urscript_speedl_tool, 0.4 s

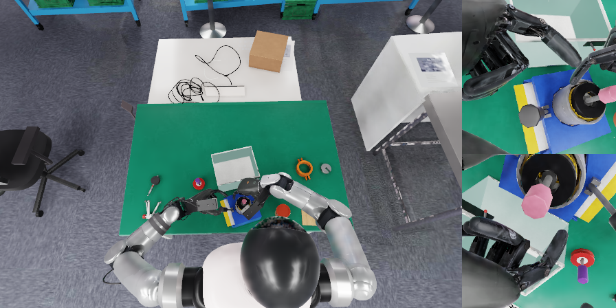R 36 1108 265, -19 92 -34, -88 -1 47, 77, tips 36 107 138, 47 164 149, 30 99 79, 7 105 80, -18 110 73. L -58 1033 240, 80 42 -44, -28 -39 -88, 78, tips 92 -97 125, 94 -158 139, 48 -91 76, 27 -99 79, 11 -103 74. Camera 1287, -2 91 42, 100 2 0

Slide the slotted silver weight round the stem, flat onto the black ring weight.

speedl(in_tool([-0.080, -0.089, -0.116, -0.16, -0.03, 0.51]), a=5) # right
rq_move(42) # right
set_thumb([0.000, -0.005, 0.003]) # right
set_index([0.000, 0.003, 0.000]) # right
set_middle([0.000, 0.000, 0.000]) # right
set_ring([0.000, 0.000, 0.000]) # right
set_little([0.000, 0.000, 0.000]) # right
speedl(in_tool([0.000, 0.000, 0.000, 0.00, 0.00, 0.00]), a=5) # left
rq_move(45) # left
set_thumb([0.000, 0.000, 0.000]) # left
set_index([0.000, 0.000, 0.000]) # left
set_middle([0.000, 0.000, 0.000]) # left
set_ring([0.000, 0.000, 0.000]) # left
set_little([0.000, 0.000, 0.000]) # left
